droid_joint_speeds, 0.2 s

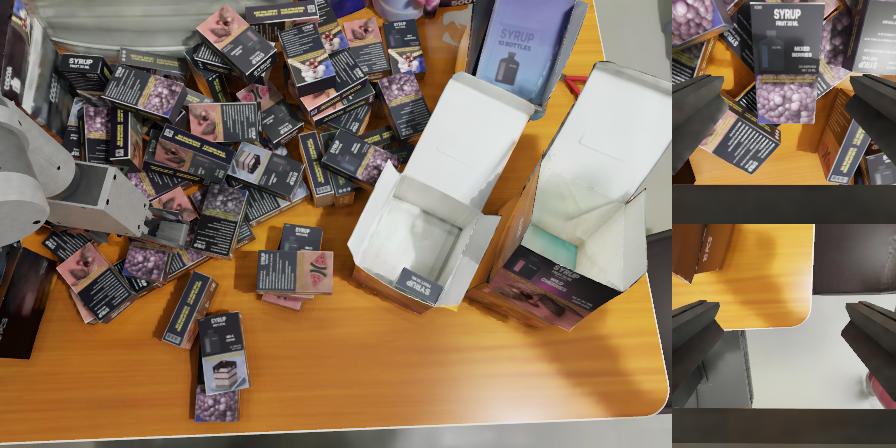R joints 130 -51 -83 -99 51 140 29, 391 -484 223, -2 -2 -100, -2 -100 2, 74. L joints 22 87 -24 -54 -63 86 -53, 520 141 89, 0 -1 -100, -17 -98 1, 74. Camera 353 -82 728, 28 -3 -96, -2 -100 2

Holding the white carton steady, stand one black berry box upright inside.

[0.00, 0.00, 0.00, 0.00, 0.00, 0.00, 0.00, 0.00, 0.04, 0.06, 0.05, 0.10, 0.04, -0.07, 0.02, 0.08]
